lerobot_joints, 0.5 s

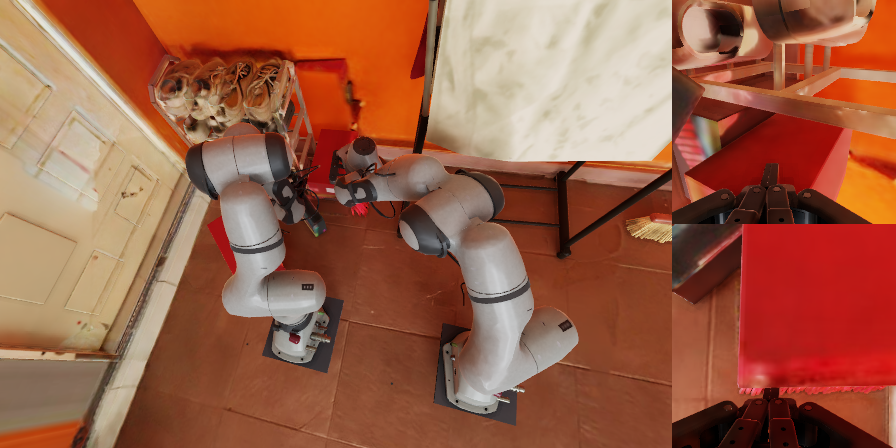R joints 40 46 3 -97 3 159 -55, 534 226 203, 16 22 -96, 98 5 18, 0. L joints 15 31 11 -142 -137 121 71, 520 418 205, 86 -19 -47, 48 2 88, 0. Camera -106 -2 1326, 37 20 -91, 24 -96 -12
{"right_j1.pos": 40.4, "right_j2.pos": 46.5, "right_j3.pos": 3.0, "right_j4.pos": -97.2, "right_j5.pos": 2.9, "right_j6.pos": 158.7, "right_j7.pos": -55.5, "right_grip.pos": 0, "left_j1.pos": 15.5, "left_j2.pos": 30.9, "left_j3.pos": 11.4, "left_j4.pos": -142.0, "left_j5.pos": -136.8, "left_j6.pos": 120.6, "left_j7.pos": 70.6, "left_grip.pos": 0}

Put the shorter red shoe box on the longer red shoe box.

{"right_j1.pos": 38.9, "right_j2.pos": 42.0, "right_j3.pos": 6.2, "right_j4.pos": -105.3, "right_j5.pos": 3.1, "right_j6.pos": 162.7, "right_j7.pos": -60.1, "right_grip.pos": 0, "left_j1.pos": 15.5, "left_j2.pos": 27.1, "left_j3.pos": 10.5, "left_j4.pos": -151.7, "left_j5.pos": -140.8, "left_j6.pos": 116.7, "left_j7.pos": 74.3, "left_grip.pos": 0}
